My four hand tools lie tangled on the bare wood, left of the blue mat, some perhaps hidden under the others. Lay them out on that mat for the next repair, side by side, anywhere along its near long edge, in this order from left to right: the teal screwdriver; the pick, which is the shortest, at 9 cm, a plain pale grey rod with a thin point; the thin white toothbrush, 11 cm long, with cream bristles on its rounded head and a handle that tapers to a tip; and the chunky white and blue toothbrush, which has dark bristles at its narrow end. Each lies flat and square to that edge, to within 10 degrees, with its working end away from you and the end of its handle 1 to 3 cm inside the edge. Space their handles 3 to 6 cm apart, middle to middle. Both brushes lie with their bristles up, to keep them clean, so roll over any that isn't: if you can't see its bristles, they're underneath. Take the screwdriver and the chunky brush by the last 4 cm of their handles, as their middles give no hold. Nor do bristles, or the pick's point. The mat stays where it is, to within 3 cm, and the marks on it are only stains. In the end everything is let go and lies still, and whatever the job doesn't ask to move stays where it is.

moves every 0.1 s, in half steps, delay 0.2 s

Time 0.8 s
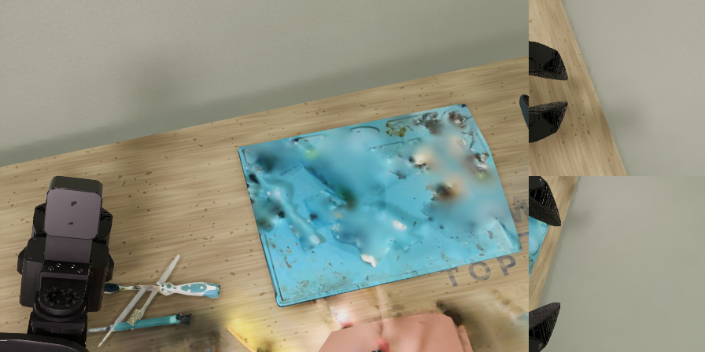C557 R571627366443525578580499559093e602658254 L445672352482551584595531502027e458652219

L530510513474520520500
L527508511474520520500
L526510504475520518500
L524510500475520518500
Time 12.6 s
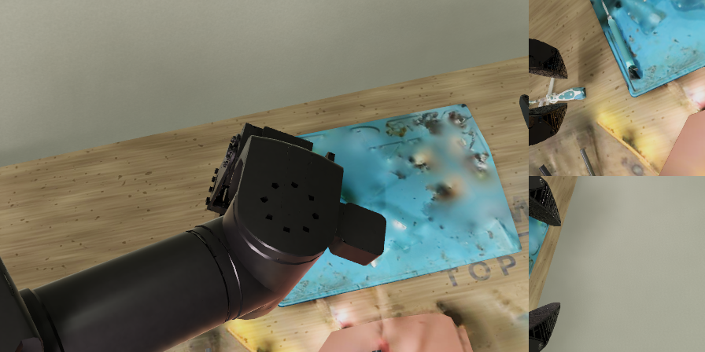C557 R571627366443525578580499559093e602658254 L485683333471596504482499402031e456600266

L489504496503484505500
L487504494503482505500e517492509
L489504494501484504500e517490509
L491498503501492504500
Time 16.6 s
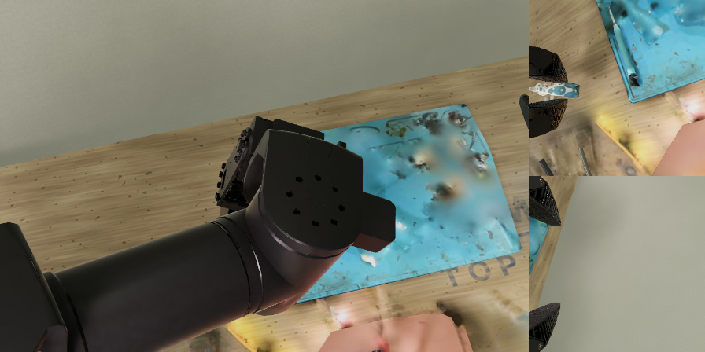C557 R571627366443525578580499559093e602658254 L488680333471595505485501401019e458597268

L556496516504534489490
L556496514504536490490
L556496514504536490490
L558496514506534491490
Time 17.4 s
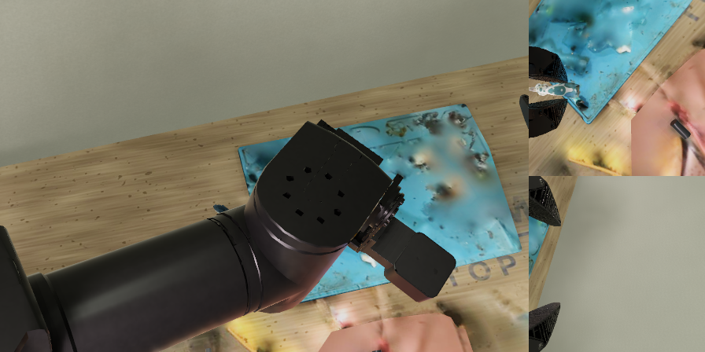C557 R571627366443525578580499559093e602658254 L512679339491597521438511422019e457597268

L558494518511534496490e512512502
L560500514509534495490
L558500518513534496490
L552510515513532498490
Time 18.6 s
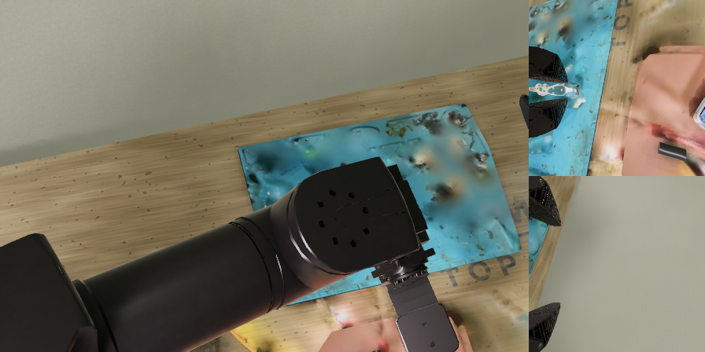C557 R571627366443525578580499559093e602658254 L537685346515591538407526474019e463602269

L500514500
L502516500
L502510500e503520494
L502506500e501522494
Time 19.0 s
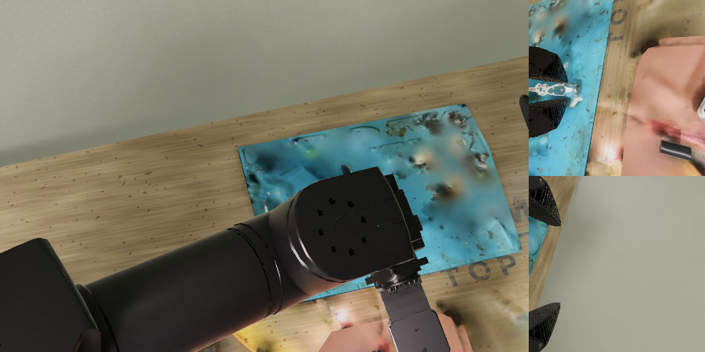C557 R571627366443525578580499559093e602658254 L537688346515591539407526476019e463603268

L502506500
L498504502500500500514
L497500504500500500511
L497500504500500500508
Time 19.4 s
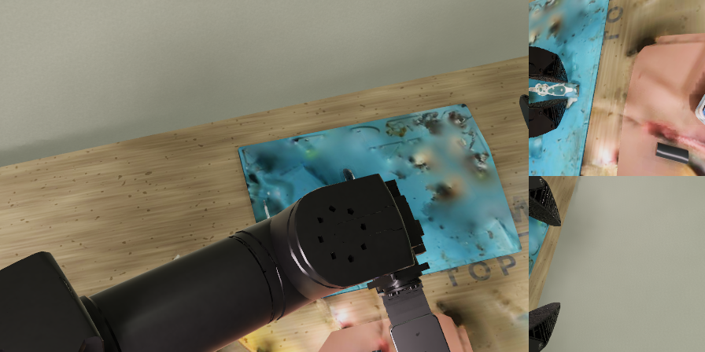C557 R571627366443525578580499559093e602658254 L538689345515591539406526476020e463606268

L497498504
hold
hold
hold
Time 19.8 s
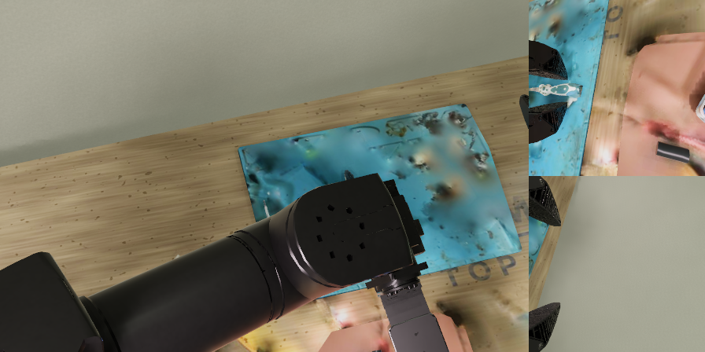C557 R571627366443525578580499559093e602658254 L537689346516591539406526476028e463606268

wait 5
L497482491
L495464483
L469454478497510506500
L446454474494522511500
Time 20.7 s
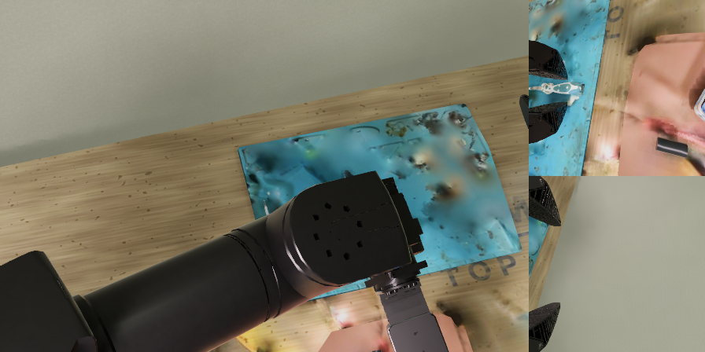C557 R571627366443525578580499559093e602658254 L537687345515591539406526476028e462604268

L427470488496522513493
L426490493496520511493
L422502493494518511495e473486489
L446502497497510508500e483496491
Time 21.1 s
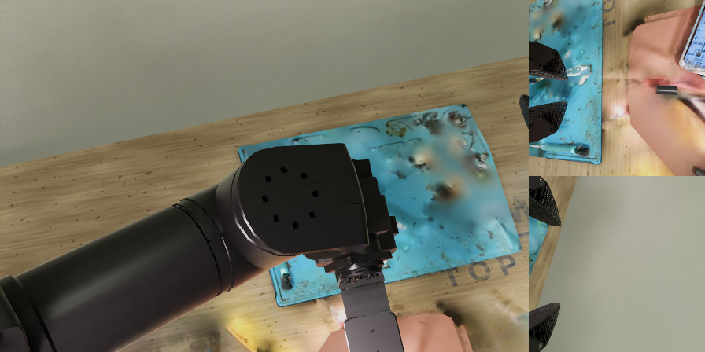C557 R571627366443525578580499559093e602658254 L526680340514593533402518489025e454597266

L451502500497510506500
L441506492495518507500
L419506498494518511500
L447504501497510508500
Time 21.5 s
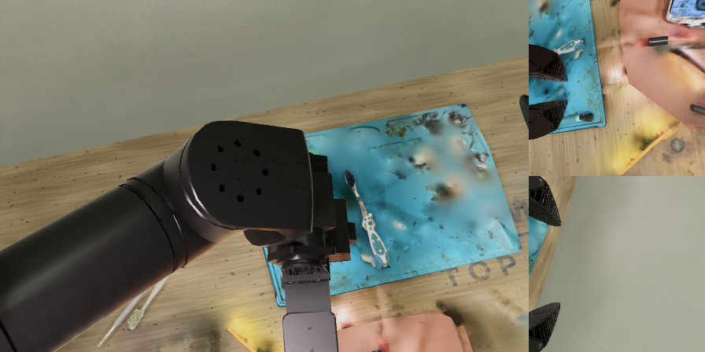C557 R571627366443525578580499559093e602658254 L515681338513595528401513501022e451594265

L449504499497510508500
L437508491493518507500
L419506496492518509500
L445502501497510508500
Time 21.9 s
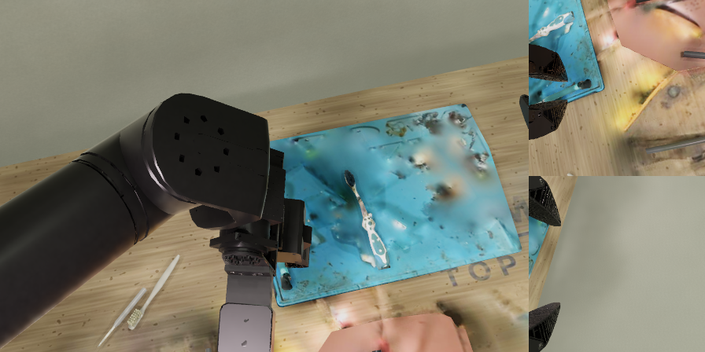C557 R571627366443525578580499559093e602658254 L503682337511597523401508512022e449591265

L450502497497512508500
L439506492493520507500e504498503
L424506495492518509500e504496503
L462502498495510503500
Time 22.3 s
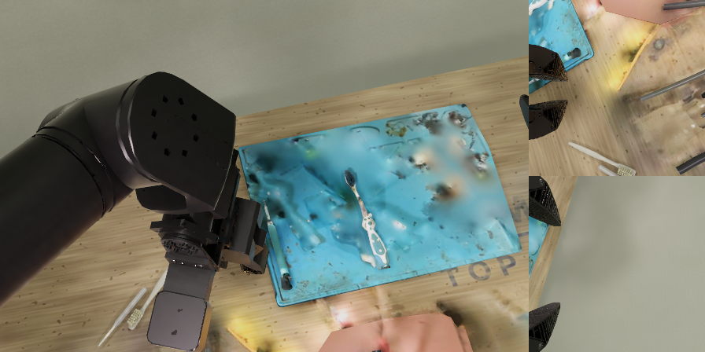C557 R571627366443525578580499559093e602658254 L491683336508598518403504524022e449588265

L466502498495510503500
L458504495495514503500
L454504496497512506500
L464504496495510503500
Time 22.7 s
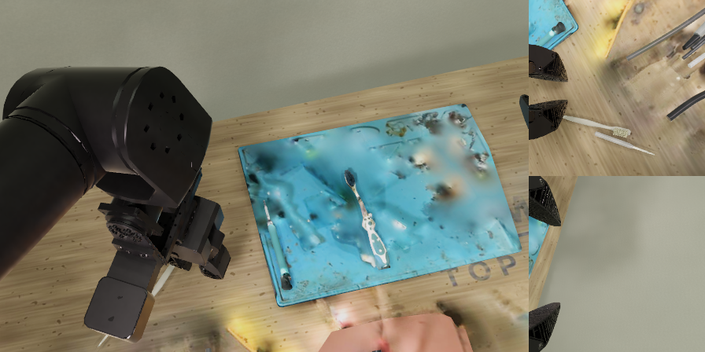C557 R571627366443525578580499559093e602658254 L481683335507599513406502533022e450586265

L474504496495506503500
L480502499497504504500
L484502497500506502500
L482502497500506502500
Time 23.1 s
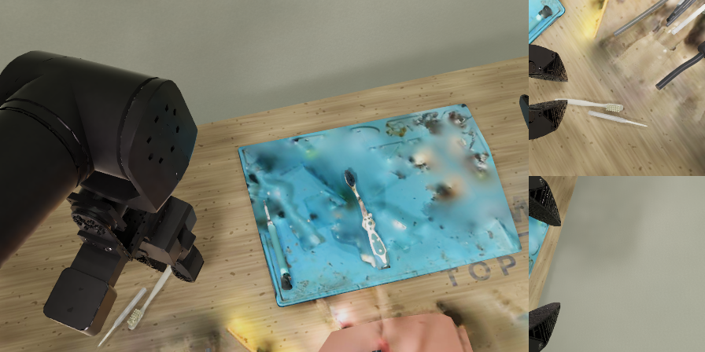C557 R571627366443525578580499559093e602658254 L474684334505599510408501539022e450585266

L484504497498504502500
L484502497498504502500
L484502497498506502500
L488502498
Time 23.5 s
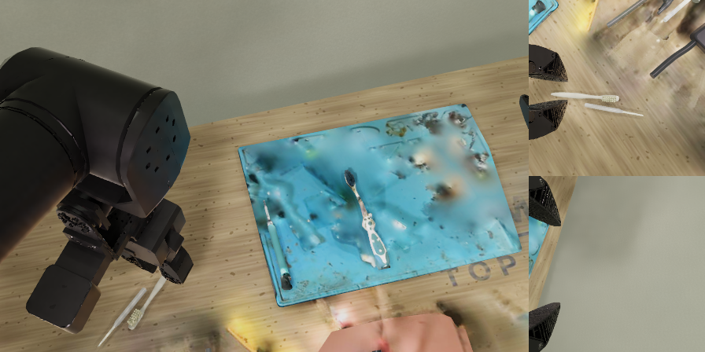C557 R571627366443525578580499559093e602658254 L471684334505600509409501542022e450584265

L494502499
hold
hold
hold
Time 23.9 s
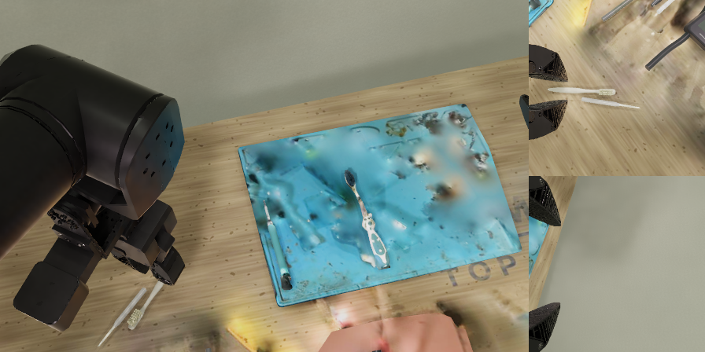C557 R571627366443525578580499559093e602658254 L469684334505600508410501544022e450584265

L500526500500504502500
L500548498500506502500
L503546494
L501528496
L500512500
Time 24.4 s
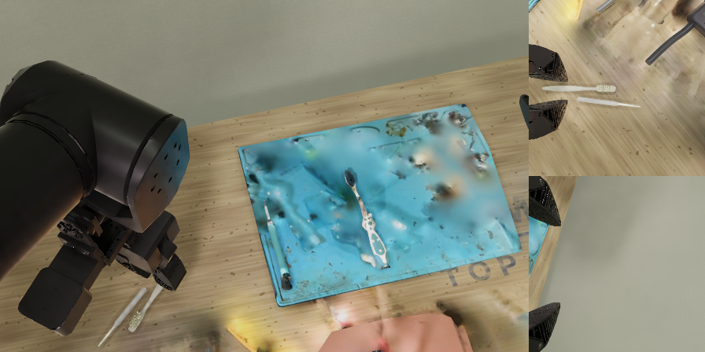C557 R571627366443525578580499559093e602658254 L469689334504600508411500546022e451586266

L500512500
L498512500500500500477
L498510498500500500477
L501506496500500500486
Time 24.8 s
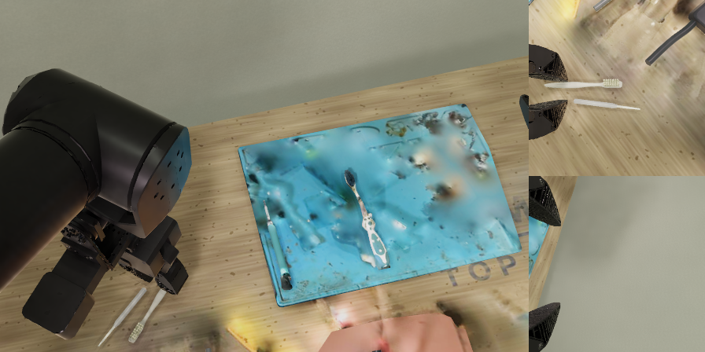C557 R571627366443525578580499559093e602658254 L469691334504600508411500546018e451587266

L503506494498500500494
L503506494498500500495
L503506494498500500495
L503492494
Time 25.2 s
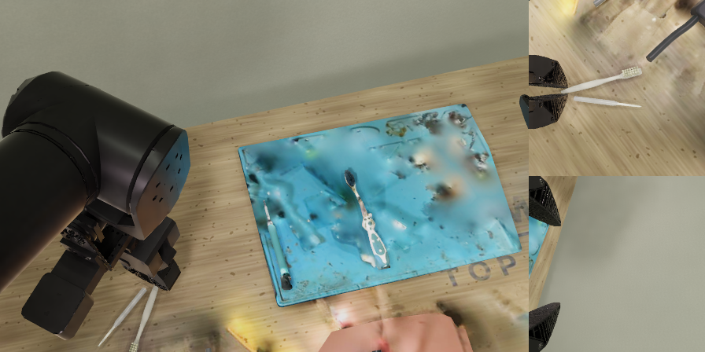C557 R571627366443525578580499559093e602658254 L468691334504600508411500546006e451587266

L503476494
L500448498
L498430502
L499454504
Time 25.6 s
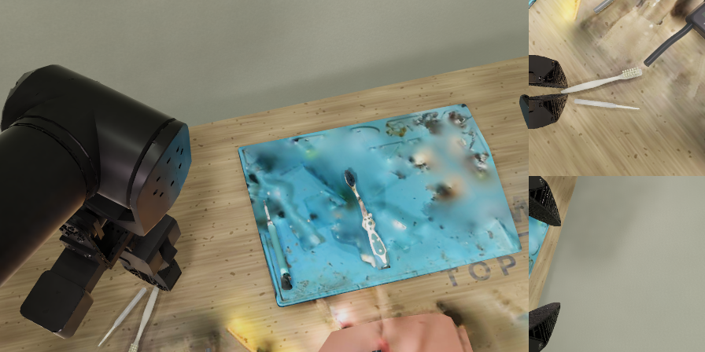C557 R571627366443525578580499559093e602658254 L469688333504600507411501546006e451585266

L502486502
hold
hold
hold
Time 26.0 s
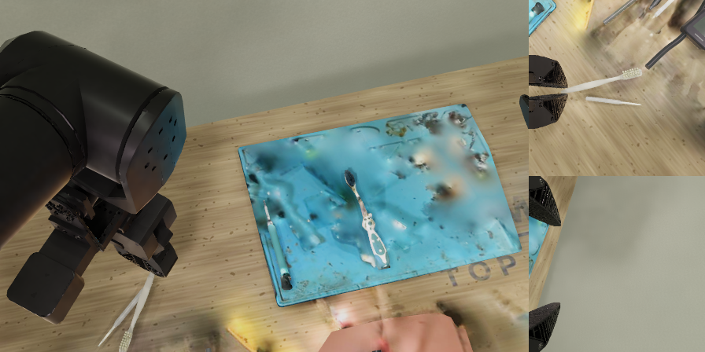C557 R571627366443525578580499559093e602658254 L469681334504600508411500546006e451581266

L509512508
L515520519
L524528526
L524532528
L520528524
L515522521
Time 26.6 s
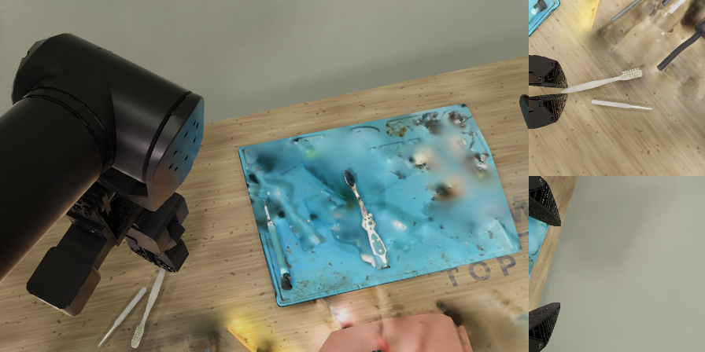C557 R571627366443525578580499559093e602658254 L472685338505600507411501546006e456584268

L506520513
L503522505
L498518500
L500512502
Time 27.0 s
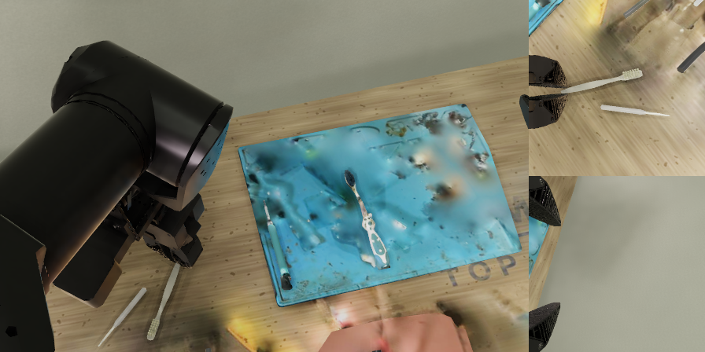C557 R571627366443525578580499559093e602658254 L475689341505600507411501546006e463587271

L499504504502500500517
L500500502502500500517
L500502500500500500513
L498502500500500500505
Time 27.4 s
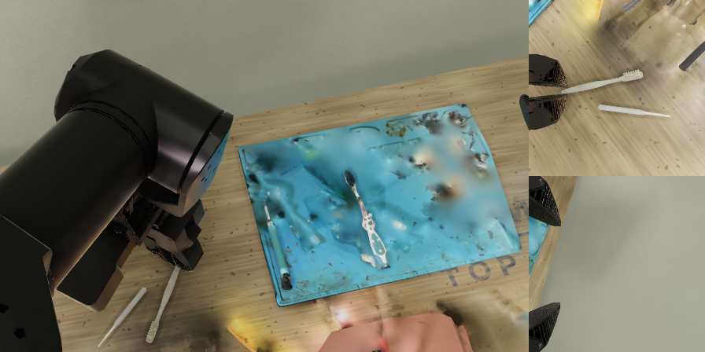C557 R571627366443525578580499559093e602658254 L475691341504600508411500546012e463589271

hold
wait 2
L498480500
L498460498
L496452487496486501500
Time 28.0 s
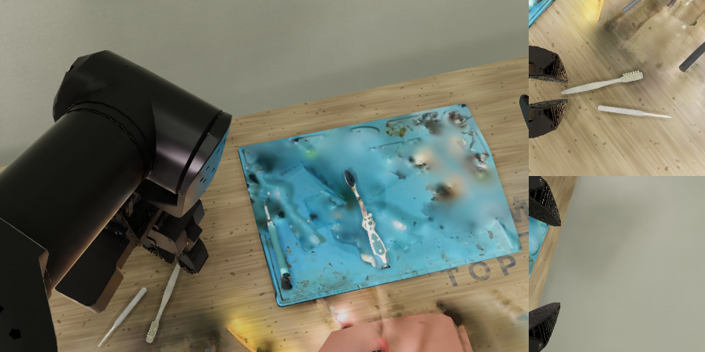C557 R571627366443525578580499559093e602658254 L475691340504600508411500546020e462588271

L492458474489472504500
L493478481491476503500
L500494490498486500500
L500504488498490500500
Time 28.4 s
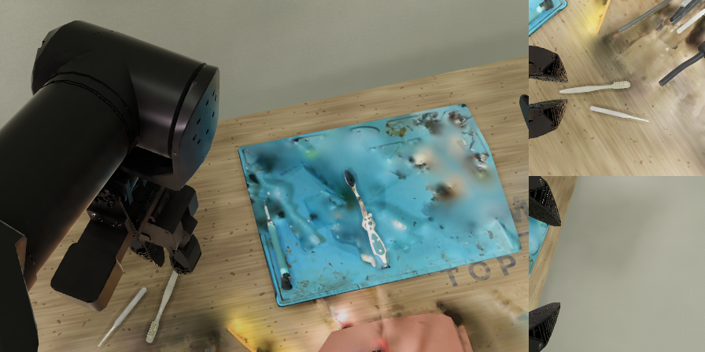C557 R571627366443525578580499559093e602658254 L473683336501600503406500535021e462585270

L498504486496490501500
L500504488496490501500
L500504488498492500500
L501502492
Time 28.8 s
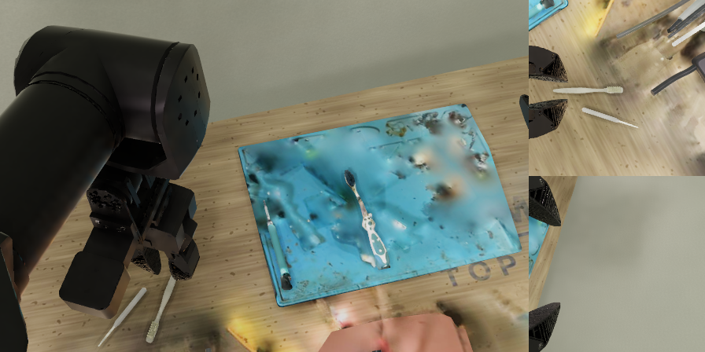C557 R571627366443525578580499559093e602658254 L472684334500600501404500527021e461587270

hold
hold
hold
hold
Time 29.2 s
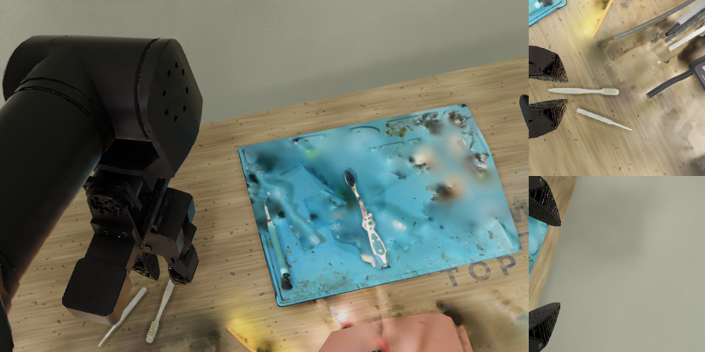C557 R571627366443525578580499559093e602658254 L472684332500600500403500525021e460588270

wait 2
L500524500
L498546500500502500500
L496542497
L498524500
L499510504
L498506502
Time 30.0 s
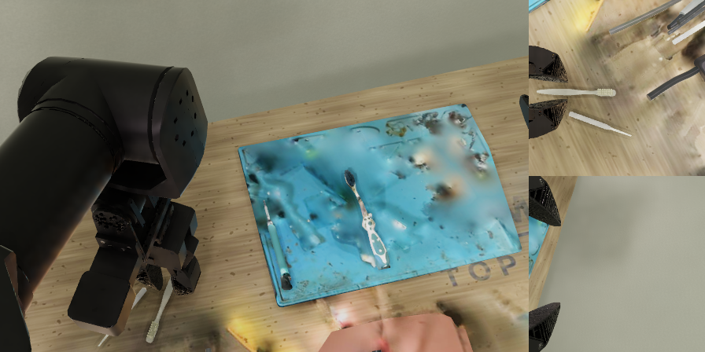C557 R571627366443525578580499559093e602658254 L472691332501600500403501526021e461591270

L498506500500500502479
L498506500500500502479
L504506499500500500487
L507506497498502498493
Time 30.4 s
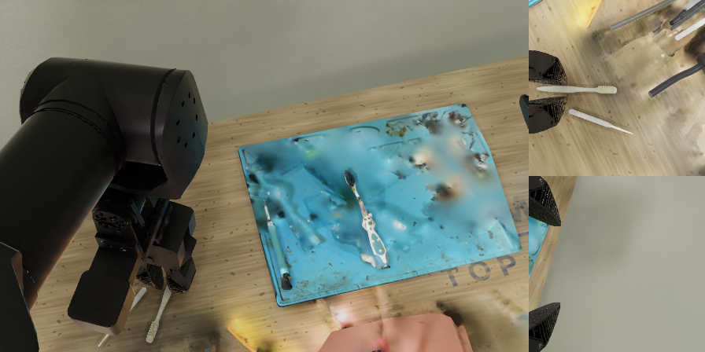C557 R571627366443525578580499559093e602658254 L471691333499600500403499525011e462591270

L507506497498502498493
L507506497500500500493
L507490497
L507476497
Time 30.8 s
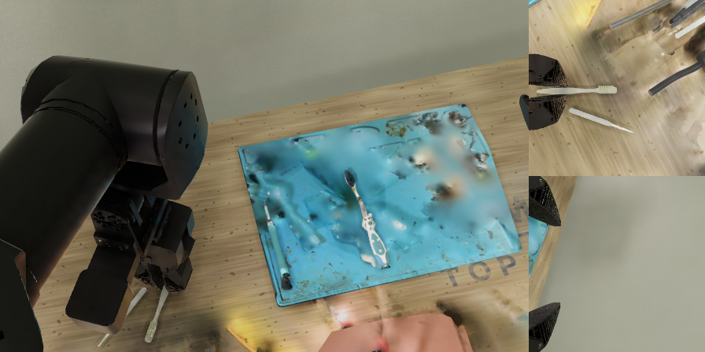C557 R571627366443525578580499559093e602658254 L471691333499600500403499526008e462591270

L500448502
L497430506e494452499
L497454508e500464500
L489486504
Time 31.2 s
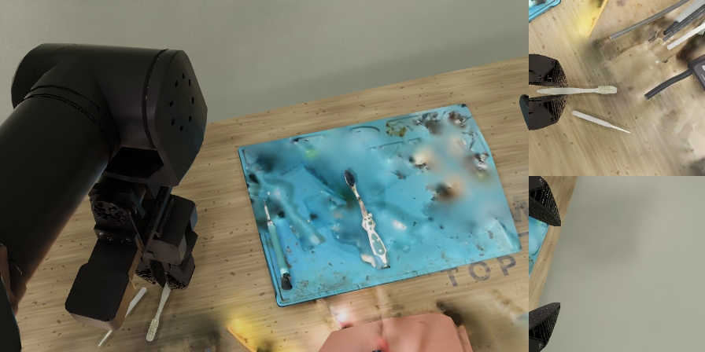C557 R571627366443525578580499559093e602658254 L473685332501600499403501526008e461588270

hold
hold
L495500503
L495500503
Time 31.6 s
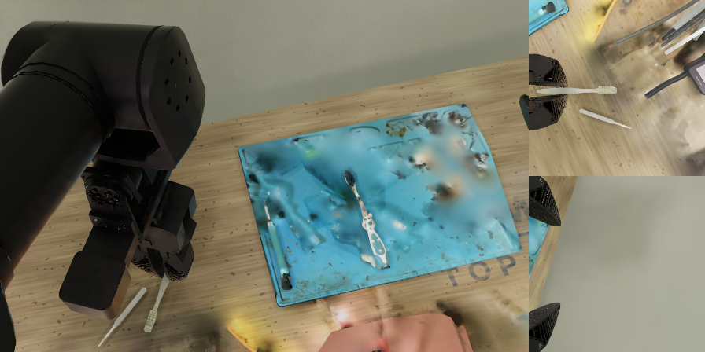C557 R571627366443525578580499559093e602658254 L473681332500600500403500526008e460584270

L498498502
L498498502
hold
hold
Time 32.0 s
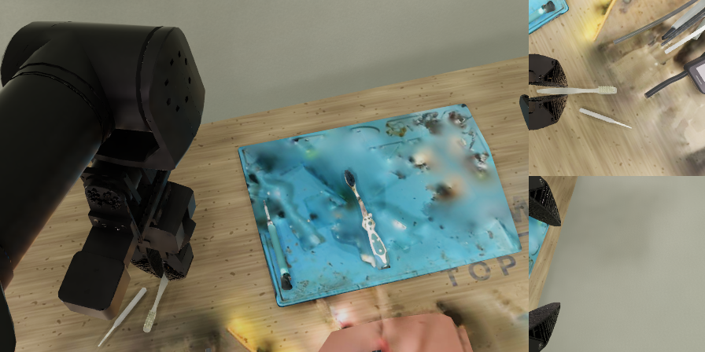C557 R571627366443525578580499559093e602658254 L472681332500600500403500526008e460584270

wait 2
L502498500497484493493
L506496499496470489493
L504498499496464489493
L509498497494462487493
L503500496492462488493
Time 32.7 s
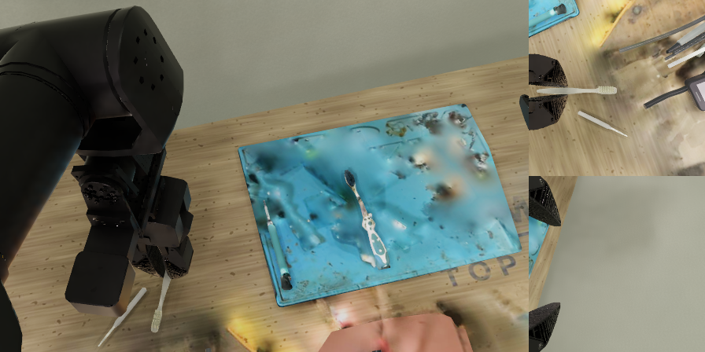C557 R571627366443525578580499559093e602658254 L473680332505600499401505512008e461586270

L502500498494462489493
L509500497493464491493
L505502493492464488493e455512480
L511502494491464490493
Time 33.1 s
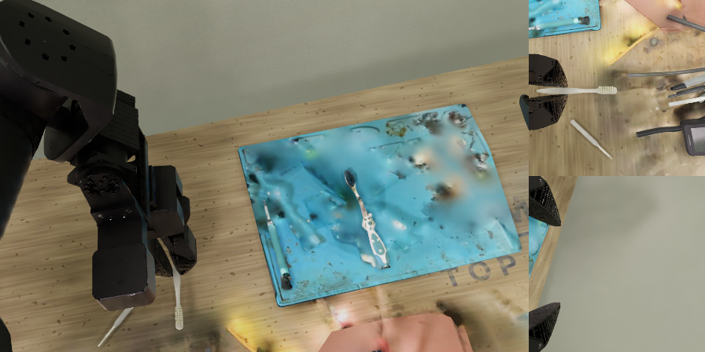C557 R571627366443525578580499559093e602658254 L475679332514599497402513484008e458591269

L502504490489466494493
L510502491489466492493
L511502494491464492493
L515500493489466492493
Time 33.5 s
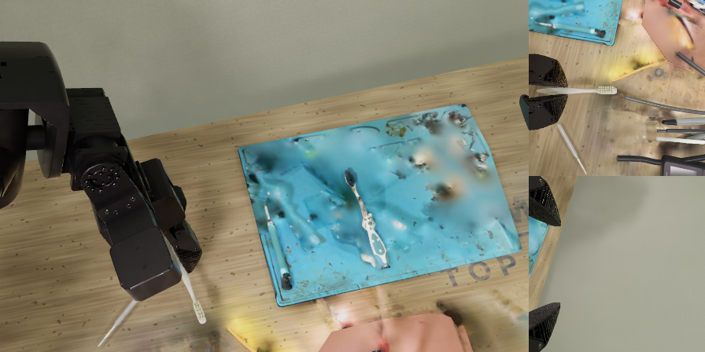C557 R571627366443525578580499559093e602658254 L478678332523597496412519457008e448592264

L515498493489466492493
L517498497491466492493e468506476
L517496495491466492493
L523496496490466490493
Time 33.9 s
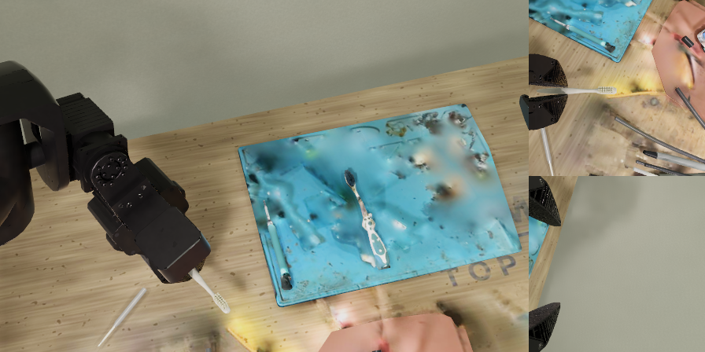C557 R571627366443525578580499559093e602658254 L481678331529596496428519433008e441592259

L521498495489466492493
L521498497489466492493
L523496498489466492493
L522496502489466494493
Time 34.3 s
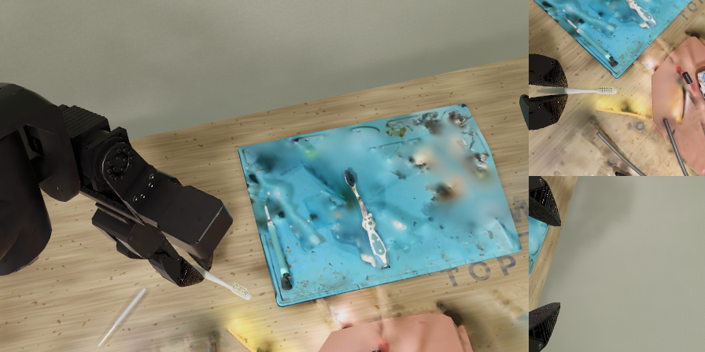C557 R571627366443525578580499559093e602658254 L484678331535594497450517415008e436592256

L524496502489466494493
L524494502489466494493
L524494502489466494493
L526496504489466494493
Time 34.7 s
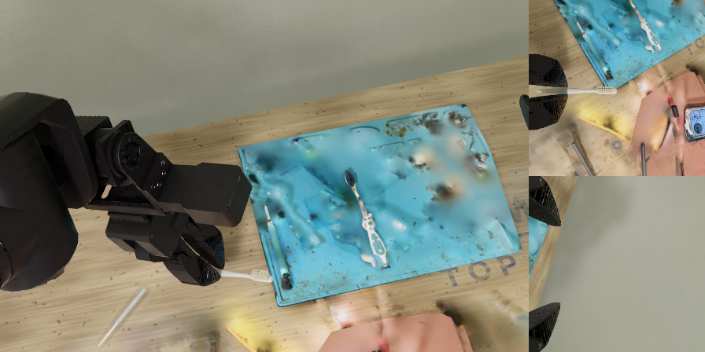C557 R571627366443525578580499559093e602658254 L489677331540592499475510404008e435592254

L526496504489466494493e500512498
L528496503489466494493e504514501
L534496502489466492493
L532498505489466494493
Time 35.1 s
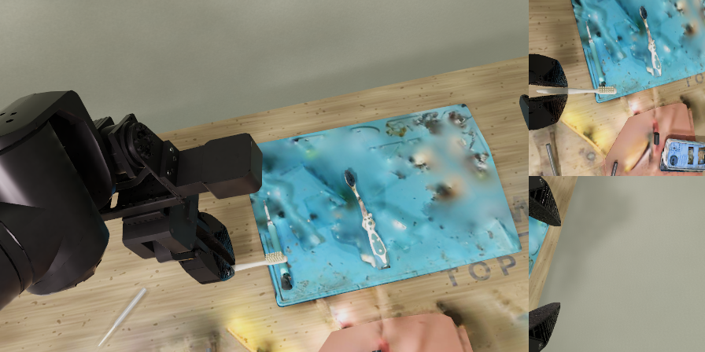C557 R571627366443525578580499559093e602658254 L493677332543590502502502400008e435592254

L534498506487466494493
L533498508487466494493
L533498510489466494493
L533498510489466496493
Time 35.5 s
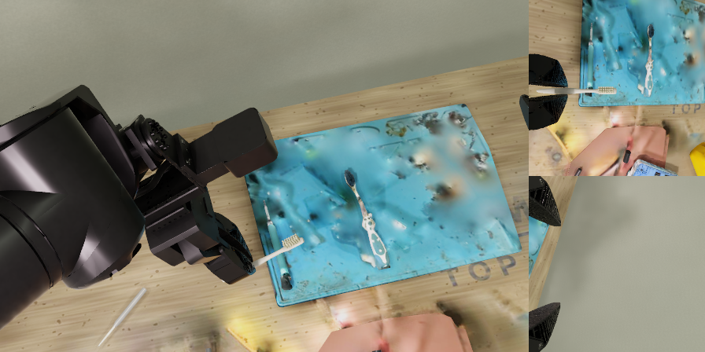C557 R571627366443525578580499559093e602658254 L498676333546588506528492404008e437594256

L533496510487466496493
L534496512487466494493
L532498514487464494493
L532500514487464494493
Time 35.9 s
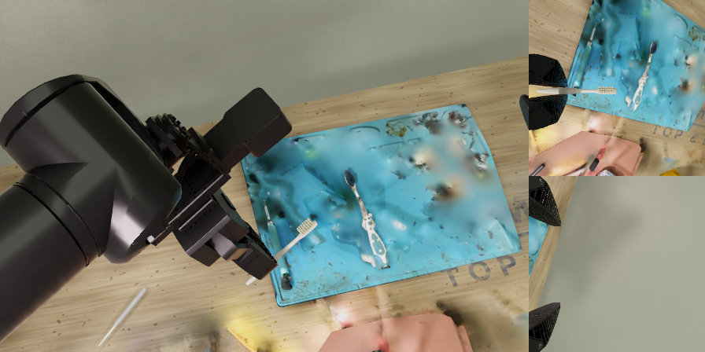C557 R571627366443525578580499559093e602658254 L504676334547588510551482416008e442597259

L536498514487466494493
L536500514487464494493
L538500515487464494493
L538502515487464494493
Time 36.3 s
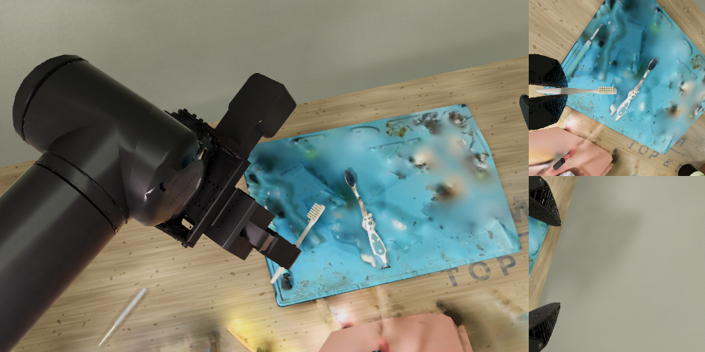C557 R571627366443525578580499559093e602658254 L510676337546588514571473435008e449602262

L538504517487464492493
L538508515485464491493
L536512514485464493493e533512510
L538514515485464493493e525508506
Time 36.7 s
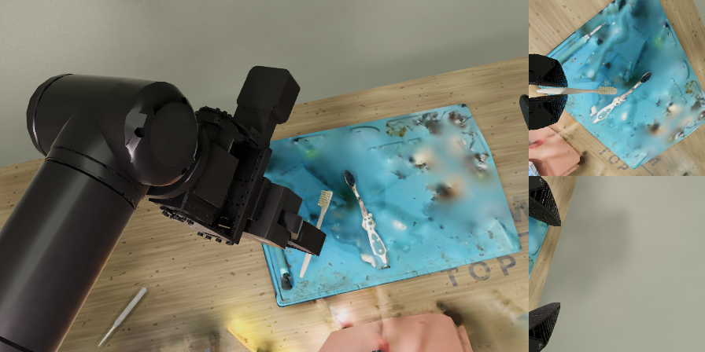C557 R571627366443525578580499559093e602658254 L516677340544588518584466458008e457608265

L519524518486464500493
L524528514486464498493
L526528513487466496493
L517520507490480496493
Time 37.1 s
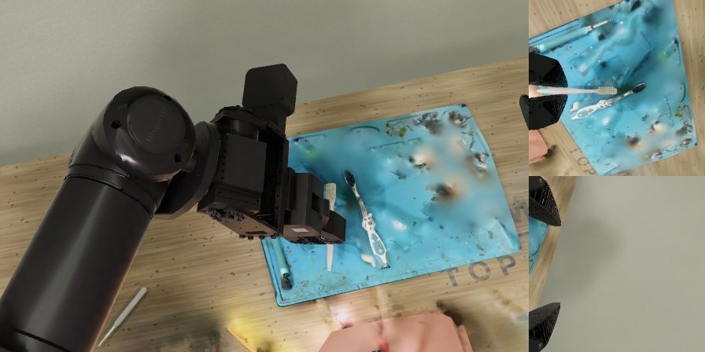C557 R571627366443525578580499559093e602658254 L522680344542588521591460486008e463612266

L511518506492482499493e504502501
L509518510492478499493e502504498
L499526504491482503493
L504518503494486501493
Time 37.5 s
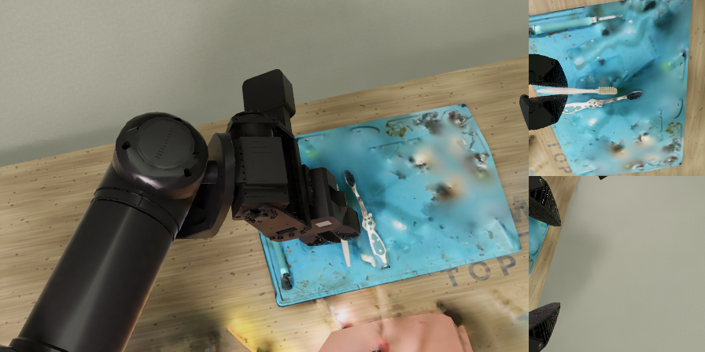C557 R571627366443525578580499559093e602658254 L526683346540589523590457505008e466615265

L506514501498494500493
L506514499
L502516498e499490504
L500512498e497486506
